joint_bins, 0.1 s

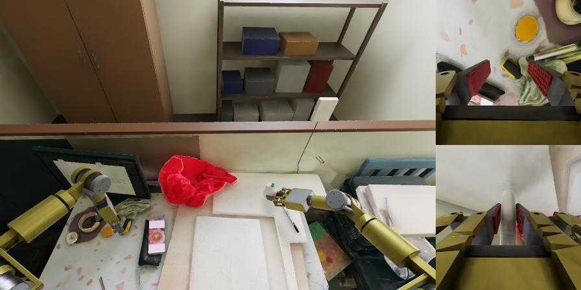R joints -78 81 -115 65 52 -35 -53, 591 -257 106, 49 55 -67, -74 67 0, 24. L joints -106 -76 122 -73 -22 81 -151, 445 434 74, -3 -3 -100, 80 59 -4, 63. Torso joints 375. Base. Camera 67 4 983, 70 0 -72, 2 -100 2

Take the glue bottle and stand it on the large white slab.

128 128 128 128 127 128 129 58 130 133 123 130 128 124 128 194 128 128 128 129
